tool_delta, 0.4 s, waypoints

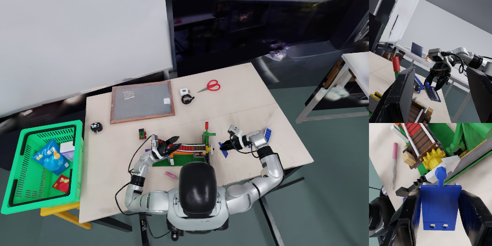R 167 978 442, -79 61 2, 39 49 78, 39. L -50 889 430, 86 -36 36, 17 -47 -87, 52. Camera 1095, -2 86 51, 100 2 0

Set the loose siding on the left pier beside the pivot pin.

R594432519537559493461 L486500530491504489501
